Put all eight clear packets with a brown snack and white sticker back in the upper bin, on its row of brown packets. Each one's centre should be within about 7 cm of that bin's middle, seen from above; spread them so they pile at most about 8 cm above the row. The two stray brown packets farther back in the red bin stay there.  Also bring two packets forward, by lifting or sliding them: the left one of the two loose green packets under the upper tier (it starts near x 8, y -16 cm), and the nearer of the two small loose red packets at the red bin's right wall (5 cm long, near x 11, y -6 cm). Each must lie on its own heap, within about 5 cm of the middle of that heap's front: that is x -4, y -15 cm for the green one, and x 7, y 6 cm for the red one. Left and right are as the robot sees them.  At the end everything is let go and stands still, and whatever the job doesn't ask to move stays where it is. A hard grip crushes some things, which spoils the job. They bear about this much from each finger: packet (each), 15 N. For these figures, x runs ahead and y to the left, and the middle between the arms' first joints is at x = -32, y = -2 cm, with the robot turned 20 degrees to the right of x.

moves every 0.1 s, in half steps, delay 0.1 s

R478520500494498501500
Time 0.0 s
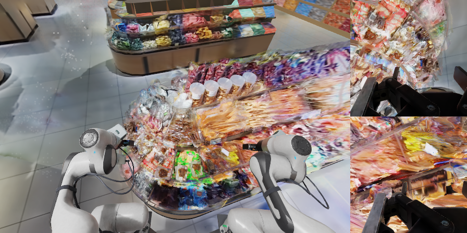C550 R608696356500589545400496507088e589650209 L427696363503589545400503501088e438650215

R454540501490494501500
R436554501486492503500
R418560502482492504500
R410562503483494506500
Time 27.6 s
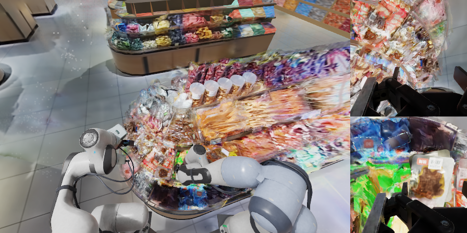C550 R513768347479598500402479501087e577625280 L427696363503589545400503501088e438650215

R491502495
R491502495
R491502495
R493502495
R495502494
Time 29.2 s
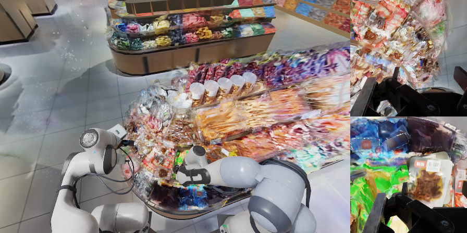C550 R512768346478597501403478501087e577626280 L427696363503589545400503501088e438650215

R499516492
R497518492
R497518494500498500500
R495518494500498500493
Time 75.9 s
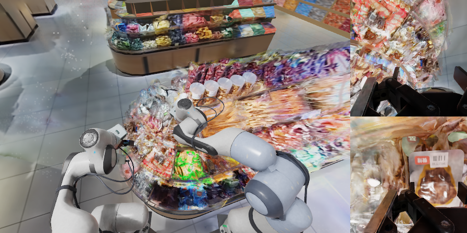C550 R514714401503596526503526404067e579626288 L427696363503589545400503501088e438650215

R501520508
R501522510
R499522512
R499518512
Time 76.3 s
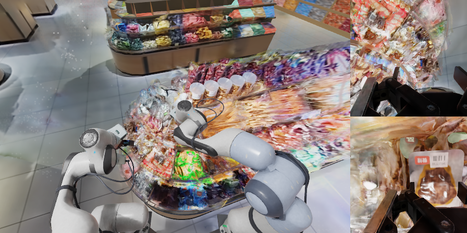C550 R514716401503596527503527404067e579627288 L427696363503589545400503501088e438650215

R499514512
R499508510
R499506510
R499504508
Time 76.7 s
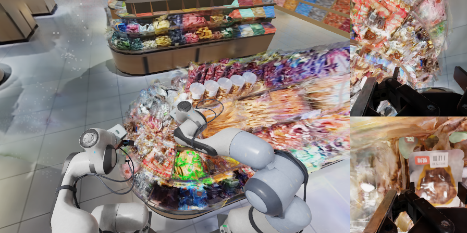C550 R514718401503596527503527404067e580627289 L427696363503589545400503501088e438650215

R499504508
R499504508
R501502508
R499500506
R498498504
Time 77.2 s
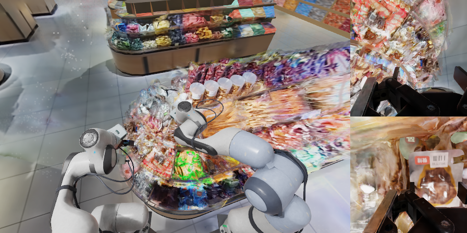C550 R514719402503596527503527404067e580627290 L427696363503589545400503501088e438650215

R498498504
hold
hold
hold
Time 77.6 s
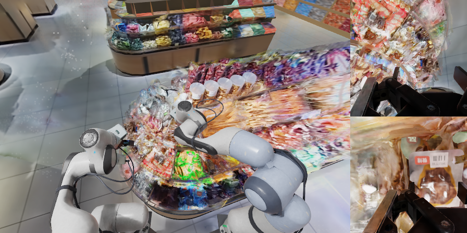C550 R514718403503596527503527404067e580627290 L427696363503589545400503501088e438650215

hold
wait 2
R500500498498500498510
R500500498498500498510
R500498498498500498510
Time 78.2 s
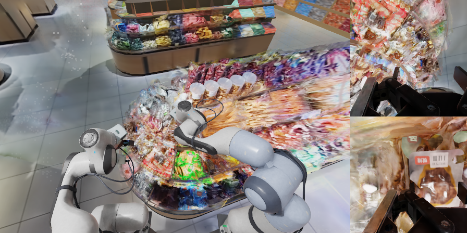C550 R514718403503596527503527404072e580627290 L427696363503589545400503501088e438650215

R502496498
R503468492
R501440486
R490432459502502502505
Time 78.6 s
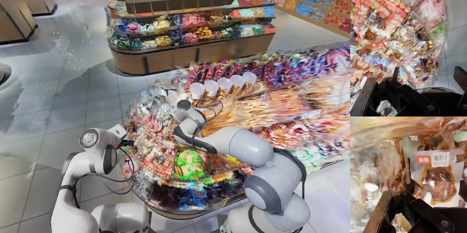C550 R514717403504596526503526403077e580627290 L427696363503589545400503501088e438650215

R479434432503504506505
R480452426503504506505
R479474410503506508500
R478496400505508508500
